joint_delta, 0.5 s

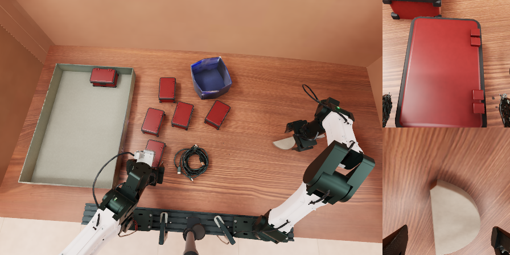R joints -24 122 89 -63 -8 45, 348 -387 34, -4 17 -98, -94 -33 -2, 72. L joints -28 40 9 -17 -12 -15, 210 179 51, 67 -11 -73, -15 -99 2, 91. Camera 74 20 893, 33 1 -94, 7 -100 1

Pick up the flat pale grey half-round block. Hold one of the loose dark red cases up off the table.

R501511470515499491499 L514561451575521521500
